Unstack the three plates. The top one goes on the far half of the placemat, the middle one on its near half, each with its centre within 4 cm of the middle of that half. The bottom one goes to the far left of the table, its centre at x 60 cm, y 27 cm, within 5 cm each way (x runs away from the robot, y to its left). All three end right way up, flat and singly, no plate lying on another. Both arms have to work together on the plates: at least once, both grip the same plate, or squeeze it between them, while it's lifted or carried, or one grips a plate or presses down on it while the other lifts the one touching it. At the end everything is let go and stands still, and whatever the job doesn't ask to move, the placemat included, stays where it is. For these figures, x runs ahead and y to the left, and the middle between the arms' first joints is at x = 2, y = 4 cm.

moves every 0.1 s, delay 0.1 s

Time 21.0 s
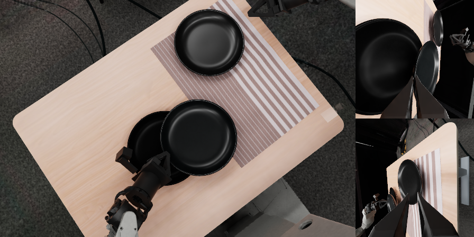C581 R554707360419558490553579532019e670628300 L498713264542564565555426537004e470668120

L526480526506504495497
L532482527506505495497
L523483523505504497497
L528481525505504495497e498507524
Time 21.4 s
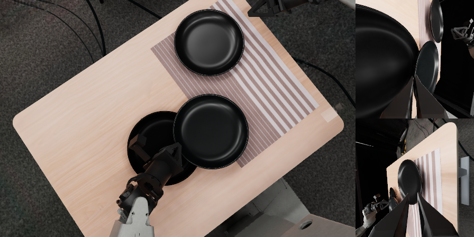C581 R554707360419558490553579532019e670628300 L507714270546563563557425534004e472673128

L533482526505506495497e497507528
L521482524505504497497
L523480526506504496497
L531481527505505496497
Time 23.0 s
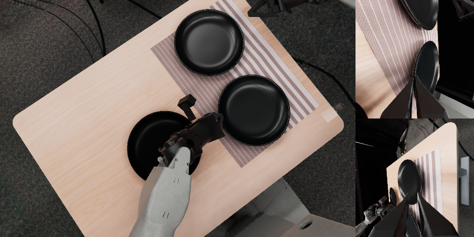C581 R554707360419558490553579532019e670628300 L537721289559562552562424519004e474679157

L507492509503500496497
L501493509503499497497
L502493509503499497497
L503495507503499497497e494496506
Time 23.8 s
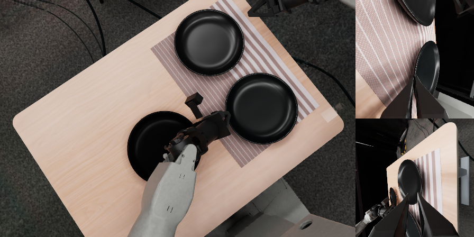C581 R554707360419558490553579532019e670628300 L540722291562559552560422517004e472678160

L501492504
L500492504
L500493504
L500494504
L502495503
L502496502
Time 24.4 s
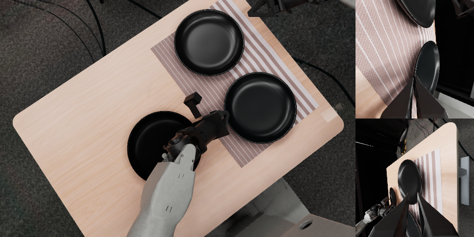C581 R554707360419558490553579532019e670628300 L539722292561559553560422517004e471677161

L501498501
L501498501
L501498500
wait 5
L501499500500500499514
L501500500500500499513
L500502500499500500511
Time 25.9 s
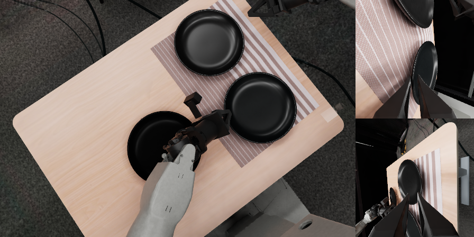C581 R554707360419558490553579532019e670628300 L539722292562557553559421517015e470677160

R494501489500499499500 L492493493
R488502478500498498500 L484485487
R481502468500496498500 L476478483500499501500
R480503465500496498500 L470479483499497502500
R486503476500497499500 L482487487498498501500
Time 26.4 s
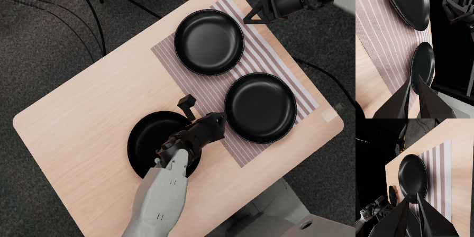C581 R549707351422561488555576535019e671627300 L532714287561558554559422518015e466674155

R486503476499497499500 L482495485498497501507
R484504473500497498500 L475497482497496501507
R487503477500497499500 L480500483497497501505e485487483
R485503473500497499500 L474503483497496502500e484485482
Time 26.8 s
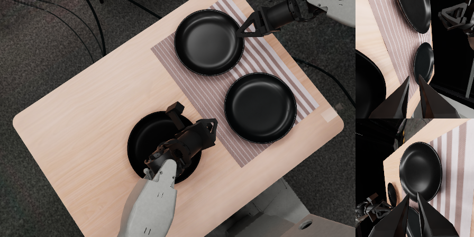C581 R543707342424563484554575537019e670628300 L525711281559560554559422522021e461670149

R484504471500497497500 L468501485498495503500
R487503477500497498500 L478500487498497501500
R484502474499497499500 L476501485498497501500
R482503471500497498500 L472502481497496501500
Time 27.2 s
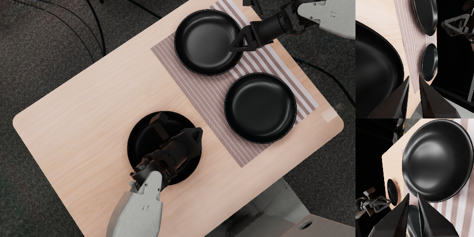C581 R539709334427566482556573539019e669630300 L515711277555563555560425527021e456665142

R487503477 L479503484498496501500
R484502473499496500500 L475503483498496502500
R483503471500496498500 L471502482497495502500
R487503478500497498500 L479500486498497501500
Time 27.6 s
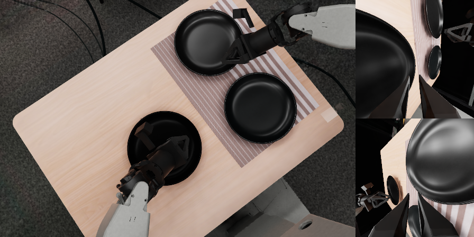C581 R534710324430569480557570542019e667632300 L506712270551565556559426532021e452660136

R483501474499497499500e493513497 L475502484497496502500
R482502471500497499500e491515496 L471502482497496502500
R487504476 L479502485498497501500
R486506469499496498500 L475503483498496502500e496488482
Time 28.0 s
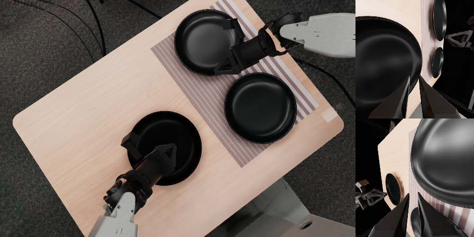C581 R528710315432569477556570544019e664636300 L496712264547568556560429537021e450655130

R485506470500497497500 L471501481497495502500e496486480
R486501478 L481502484497497500500
R483500474499497500500 L478505482497497501500
R483504471500496498500 L472505481497496502500
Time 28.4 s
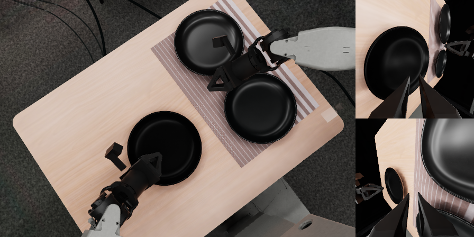C581 R524711306435572475557568546019e660639300 L488712259543571556559431542021e447649124

R487505477500497498500 L479503486498497501500
R484503475499497500500e488516495 L477506485498497502500
R485504479500498499500e488516494 L478508486498496501500
R487506479500498499500 L480509486498496501500
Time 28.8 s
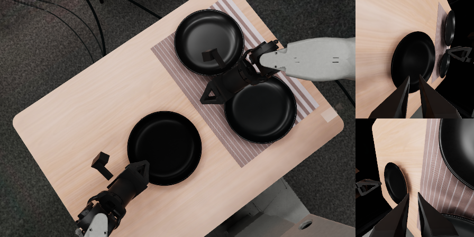C581 R519712299438574474557566549019e656644299 L480713254540572557558432545021e446645119

R492507480 L486507489498497501500
R493506484499498499500 L488506493e503499493
R493505489 L489505494499498500500e503500494
R494505490500499499500 L492507493
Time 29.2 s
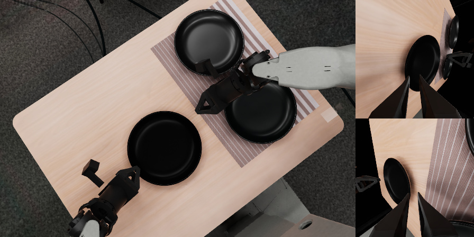C581 R517715292440575471557565550019e654647298 L473714252537573558557434548021e445643117

R494504490 L494508492498499500500
R495504492 L495507493
R495503493500499499500 L494505494499499501500
R495503493 L494505494
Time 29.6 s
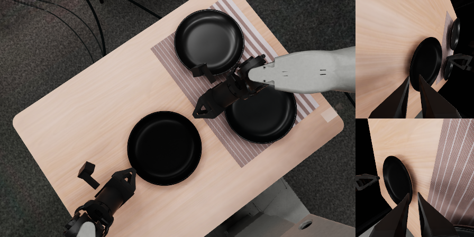C581 R515716289441575470557565551019e652648298 L472716250536574557556434550021e446642116

R495503492 L495505494499499500500
R496503494 L495504496
R498502497 L497503497
R499501499 L499501498
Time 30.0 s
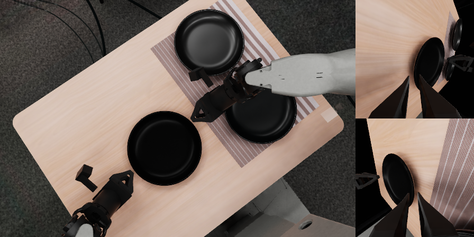C581 R514717287442575469557565551019e651649298 L470717249535575556556435551021e445641115

hold
L500501498
hold
hold
hold
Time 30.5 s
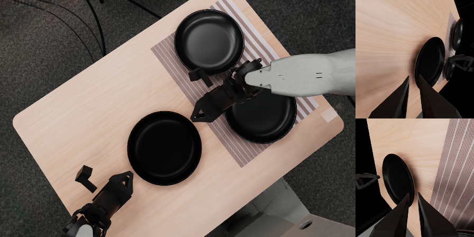C581 R514717287442575470557565551019e650650298 L470718248535575556556435551021e446642115

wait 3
R497506497 L505505503
R495509494 L509509505
R494510493 L511510505
R496506495 L510507503
R497506497 L506505503
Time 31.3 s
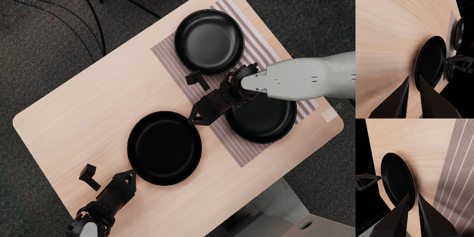C581 R512720284442575470557564551019e648651297 L473720249536574556556434551021e447644116

R497505498 L504505503
R497506498 L503506504
R497506496 L505507504
R497506496 L506507504
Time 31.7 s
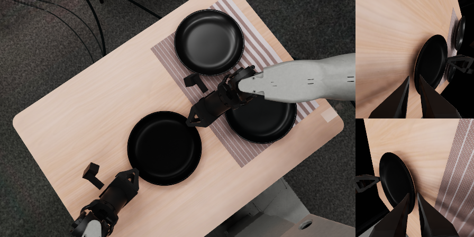C581 R511722284442576470557564551019e647653296 L474722250535575556556435551021e448646117

R497505497 L505506504
R498503498500500500481 L503503503500500501479
R499502499500500500481 L501502502500500501479
R500501500500500500492 L500500501500500500490
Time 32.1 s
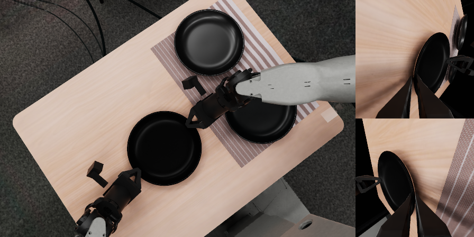C581 R509723283441575470557565551006e646653296 L475724251535574557556435551006e449648118

R501501500500500500495 L500501500499500500495
R501501501500500500495 L500501500499500500495
R501501500500500500495 L500501501499500501495
hold
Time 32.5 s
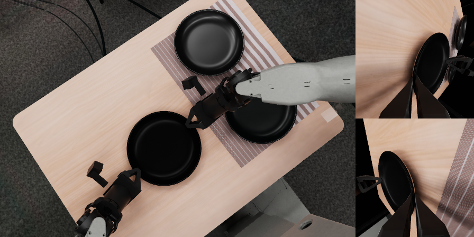C581 R509723283441575470557565551006e646653296 L475724251535575556555435552006e449648118

hold
hold
hold
R500493500 L500493499
R500485500 L500486499
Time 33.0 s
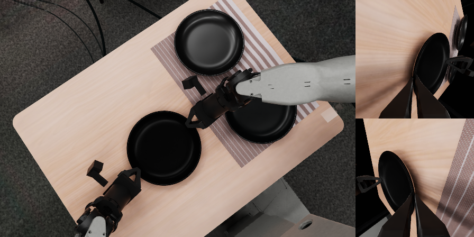C581 R510723283441575470557565551006e646653296 L475724251535575556556435552006e448647118

R492477502 L491478500
R484472504500498500495 L485471502501499500495
R472476508 L473475505
R464482509501497501495e469509503 L467481506502498500495
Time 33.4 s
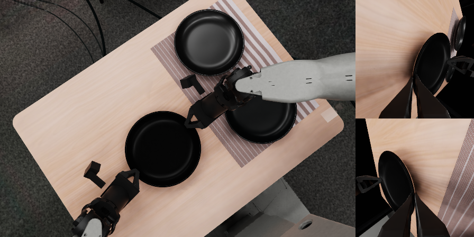C581 R506715283443576469557564551006e643653297 L472716251534576556555436553006e446644117

R462491506500497501495e465513500 L467490505501498500495
R462496505500497501495 L468495503500498499495e499498499
R463499504 L468497502500498499495e500500500
R463497507501497500495 L468496504501497499495
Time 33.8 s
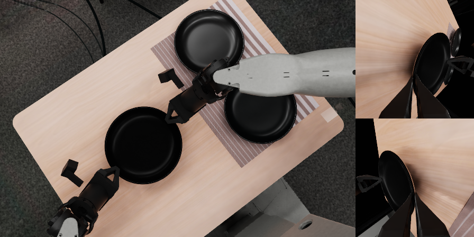C581 R492714285443575466554565553006e630657298 L459715252532576556554436555006e445642118

R464497508501497500495 L469498504501497499495
R463496508501497500495 L467496505501497500495
R462496508 L466494506
R462496508501498501495 L466494506501497500495
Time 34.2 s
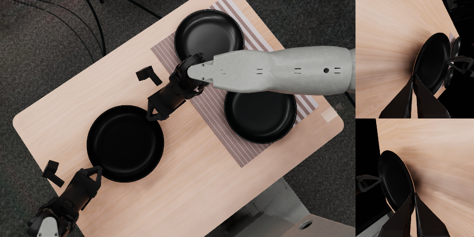C581 R479714287445575464553565555006e616658298 L447715253531576558552436557006e444642119

R462496508500497501495 L466495505
R463497508 L467496505501497500495
R463500508501498500495 L467499505
R465502508501498501495e462488504 L469500505501498500495
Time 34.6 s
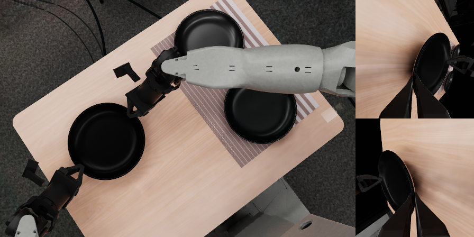C581 R466715289446575462551565557006e603658298 L435716254528576559550436558006e443642121

R476501506e473486507 L479499505
R482502507 L486502504501498499495
R486504509501499500495 L488504505
R487508506 L489506504
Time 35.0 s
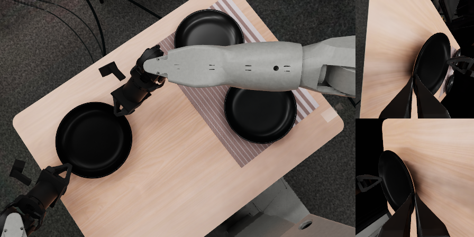C581 R458717291446575461549565557006e594655299 L428718255527576559549436559006e443643124

R488507503 L490506502e496497505
R491503503e489489506 L493501503e494493504
R494503502e492488508 L494499503
R494500505 L495499503
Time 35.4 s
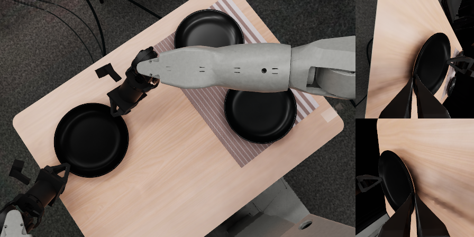C581 R456722290447575461550565557006e589654298 L426723254528576558548437560006e442644126

R495500506 L496499504
R497504503 L497502502
R498506503 L499503502502499499495
R498504502e496492505 L499501502e496495502
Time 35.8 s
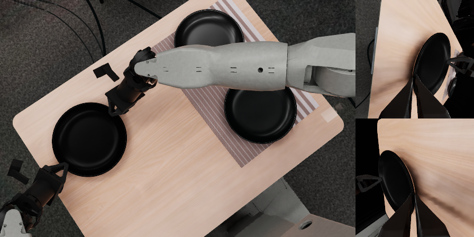C581 R455723291446575461549565558006e588653299 L425724255527576559549436560006e442644126

R499501502e497492506 Le495493501
R499500502 L498498501
R499499502 L499498501
L500498501
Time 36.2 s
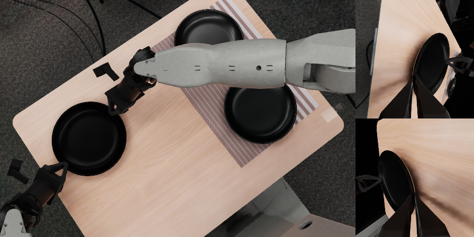C581 R454723292446575461549565558006e587651300 L425724256527575561548435559006e441643127

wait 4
R500500501501500500514 L500499500500500500514
R500500501501500500512 L500499500500500500512
R500500500500500500510 L500499500500500500510
R499498497
R499499498
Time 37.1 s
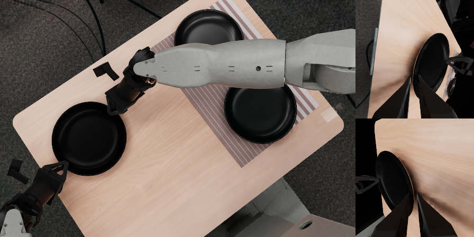C581 R455723292447576463550564559016e587651300 L425724256527575561548435559016e441643127

hold
R505492503 L497492494
R511484506 L494485488
R515475510 L492476484
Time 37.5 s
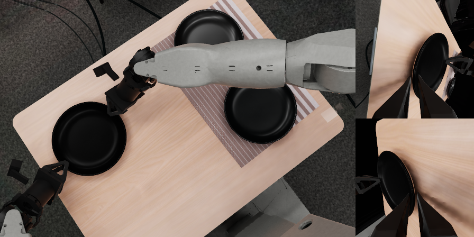C581 R456721291447575461549565558016e589650302 L425721255527575561548435559016e440640125

R515469515 L489470483
R511465513501500500529 L491467486499500501529
R507464508501499501529 L495466490500501501529
R504465503500499501536 L498467494500501501536
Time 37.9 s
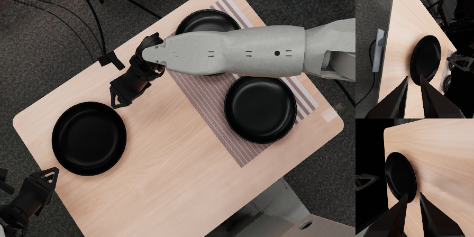C581 R460709297446576462550564558043e595646306 L422709250527575561548435559041e438632119

R502466500500499500521 L499468497499500500522
R501480500500500500511 L500480499500500500512
R499491500 L499491500
hold
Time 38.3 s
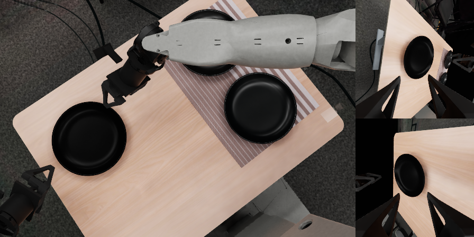C581 R460699296446575462548565558062e596643309 L422700249527574561548434558062e436627117

R502502500
R502502500
R502502500
R501502501
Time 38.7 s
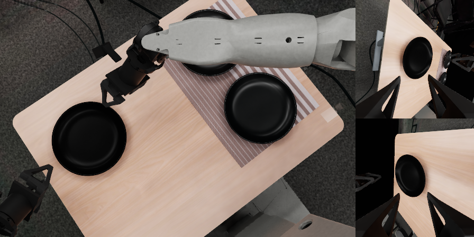C581 R460699296446575462549565558062e596643309 L422700249527574561548435558062e436626117

hold
hold
hold
hold
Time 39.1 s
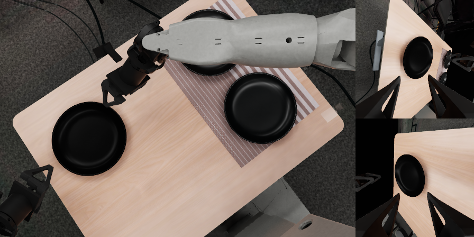C581 R460700296446575462549565558062e596643309 L422700249527575561548435559062e436626117

hold
hold
hold
hold
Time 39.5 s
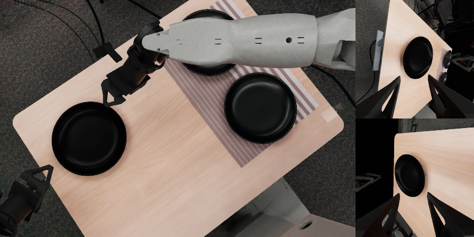C581 R460700296446575462549565558062e596643309 L422700249527575561548435559062e436626117

hold
hold
hold
hold
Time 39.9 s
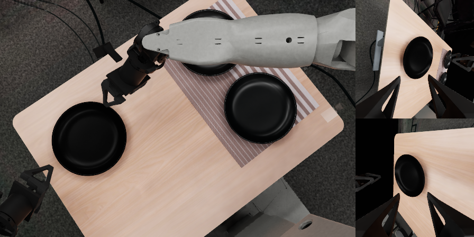C581 R460700296446575462549565558062e596643309 L422700249527575561548435559062e436626117

hold
hold
